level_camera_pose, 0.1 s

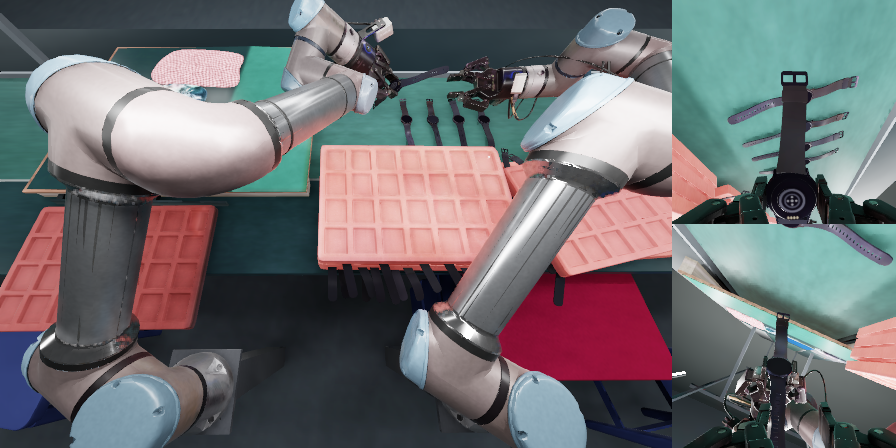R 321 455 616, -100 9 3, 0 40 -92, 42. L 167 478 645, 78 63 9, 10 -26 96, 42. Camera 649, 0 91 40, 100 0 0
R580614404400509503500540408042 L542619411578563509510474596042

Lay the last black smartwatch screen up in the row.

L544617409583555507512471595002
